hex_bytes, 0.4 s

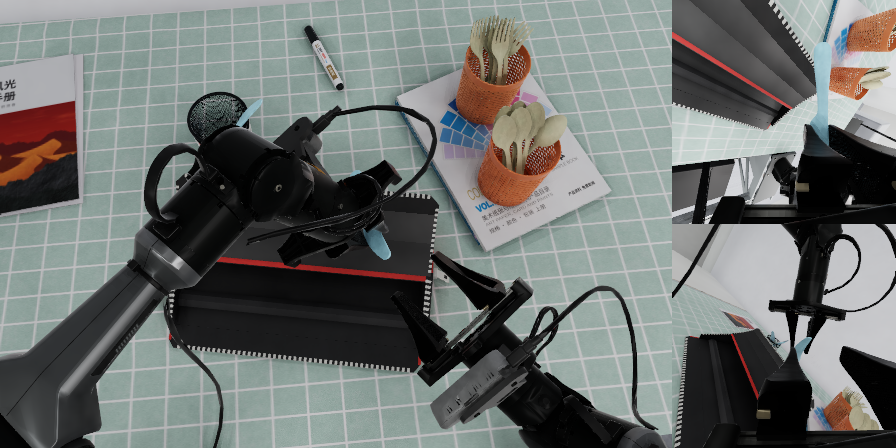R 83 562 167, -69 -10 71, 61 -60 51, 54. L 30 580 235, 48 87 13, 75 -48 46, 21. Camera 785, -1 92 38, 100 1 0

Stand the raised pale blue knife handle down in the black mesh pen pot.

7FF80180580080080073B7FE7F78047FD7F8805DAB
